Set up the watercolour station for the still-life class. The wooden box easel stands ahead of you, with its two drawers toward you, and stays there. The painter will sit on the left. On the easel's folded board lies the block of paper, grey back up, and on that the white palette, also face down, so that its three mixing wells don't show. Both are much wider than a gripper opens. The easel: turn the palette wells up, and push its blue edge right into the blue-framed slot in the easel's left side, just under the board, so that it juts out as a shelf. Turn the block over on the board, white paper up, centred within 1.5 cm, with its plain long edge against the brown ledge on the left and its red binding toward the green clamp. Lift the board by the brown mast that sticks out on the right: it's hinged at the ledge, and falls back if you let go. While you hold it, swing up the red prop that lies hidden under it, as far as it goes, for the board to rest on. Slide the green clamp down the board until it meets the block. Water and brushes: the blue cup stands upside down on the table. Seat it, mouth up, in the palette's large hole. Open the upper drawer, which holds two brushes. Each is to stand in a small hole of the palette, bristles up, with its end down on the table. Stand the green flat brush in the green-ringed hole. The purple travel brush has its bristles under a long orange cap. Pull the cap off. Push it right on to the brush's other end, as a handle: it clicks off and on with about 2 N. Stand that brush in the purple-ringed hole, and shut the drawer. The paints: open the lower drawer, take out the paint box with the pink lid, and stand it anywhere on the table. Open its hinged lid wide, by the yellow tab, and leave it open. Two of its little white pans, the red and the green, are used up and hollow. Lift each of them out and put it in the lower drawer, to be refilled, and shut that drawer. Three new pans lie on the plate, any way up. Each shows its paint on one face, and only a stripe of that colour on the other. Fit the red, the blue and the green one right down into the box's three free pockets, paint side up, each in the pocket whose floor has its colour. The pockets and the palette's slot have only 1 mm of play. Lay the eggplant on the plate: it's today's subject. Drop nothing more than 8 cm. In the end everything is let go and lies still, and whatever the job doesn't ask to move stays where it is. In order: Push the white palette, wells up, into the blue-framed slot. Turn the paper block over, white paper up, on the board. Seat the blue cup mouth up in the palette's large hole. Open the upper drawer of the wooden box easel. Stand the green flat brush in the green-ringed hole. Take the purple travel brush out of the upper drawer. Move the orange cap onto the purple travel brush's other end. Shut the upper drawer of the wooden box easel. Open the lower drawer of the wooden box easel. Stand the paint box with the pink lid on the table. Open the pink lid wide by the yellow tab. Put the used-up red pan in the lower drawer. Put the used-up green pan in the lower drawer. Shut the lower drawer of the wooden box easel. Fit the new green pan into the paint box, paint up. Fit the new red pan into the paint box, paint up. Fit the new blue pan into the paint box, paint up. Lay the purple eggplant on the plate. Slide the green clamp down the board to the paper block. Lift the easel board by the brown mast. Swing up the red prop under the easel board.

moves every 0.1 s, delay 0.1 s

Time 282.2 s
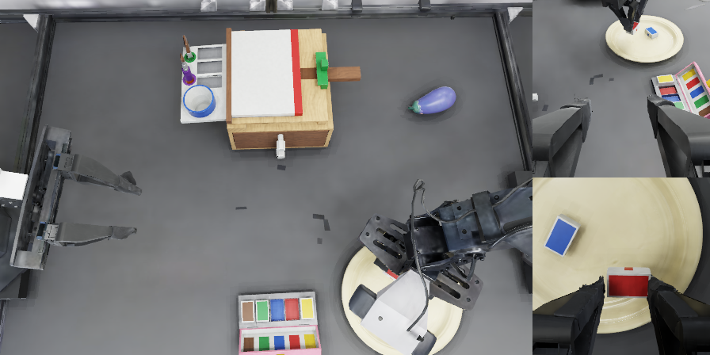C572 R538657260496599489420503560029 L459617275595532492492500400040

R466500488503519495500
R466501488503519496500
R465500488503519496500
R465500488503519497500
R466500489503519497500
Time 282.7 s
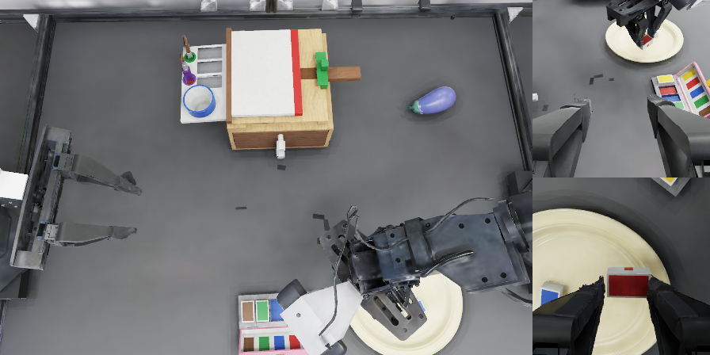C572 R525657255502600493443507582029 L459617275595532492492500400040

R467500488504519498500
R467500488504519499500
R467499487504519500500
R467498488503519501500
R476498492502512501500
